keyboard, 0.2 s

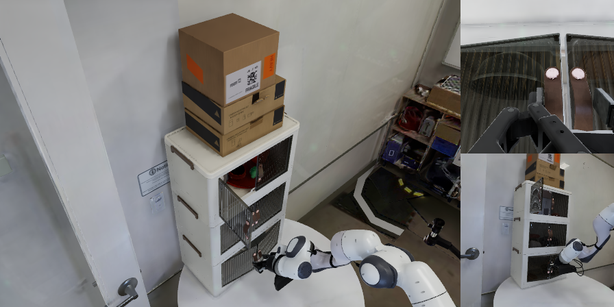R 141 1514 1004, -47 65 59, -78 1 -62, 57. Camera 1664, 0 64 77, 100 0 0

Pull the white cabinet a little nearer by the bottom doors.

> d2 f1 s2 x42
